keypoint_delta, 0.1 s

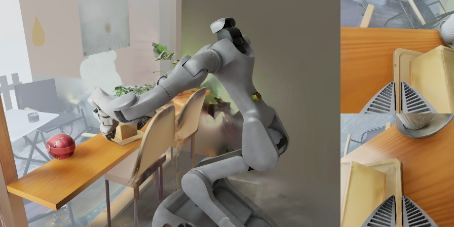R -206 693 1625, -51 86 -4, 63 41 66, 12. L -338 691 1487, -6 83 56, 62 -41 67, 11. Base. Camera 728, 0 34 94, 100 0 0

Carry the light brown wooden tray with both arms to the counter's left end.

R498497498502500501494496493 L503498503500500498508495507 B500501503
